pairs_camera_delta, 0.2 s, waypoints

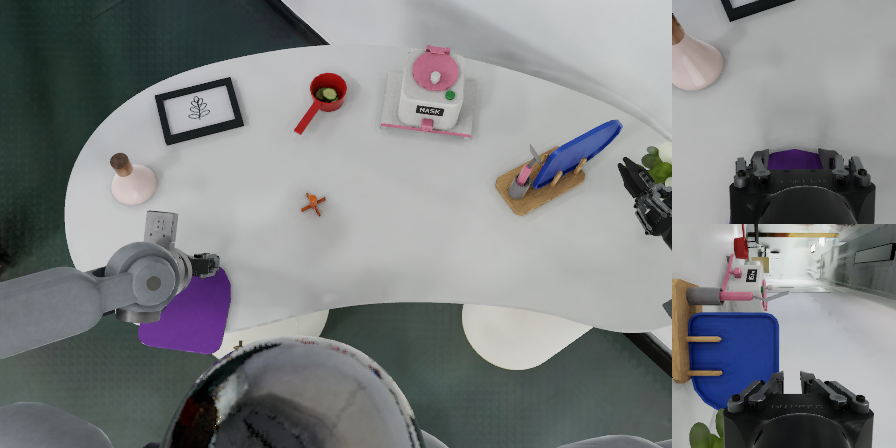R 463 -92 1092, -49 -81 33, 0 -38 -93, 19. L -246 59 1199, 4 -5 100, 99 10 -4, 62. Camera 1143, 0 -39 -92

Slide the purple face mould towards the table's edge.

R: position x=+0 y=+0 z=+0 rotation rx=+0.0 ry=+0.0 rz=+0.0 grip=+1 | L: position x=+0 y=+10 z=-2 rotation rx=-0.3 ry=+0.0 rz=+0.3 grip=+1
